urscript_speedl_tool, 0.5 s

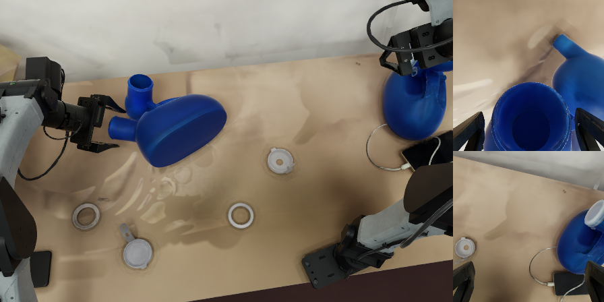R 346 492 430, -17 87 46, 93 -1 37, 98. L -239 726 390, 59 78 21, 18 -38 91, 79. Camera 803, 2 91 42, 100 -3 0

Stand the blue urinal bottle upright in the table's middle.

speedl(in_tool([0.000, 0.000, 0.000, 0.00, 0.00, 0.00]), a=5) # right
rq_move(0) # right
speedl(in_tool([-0.001, 0.000, 0.004, 0.00, 0.00, 0.00]), a=5) # left
rq_move(53) # left
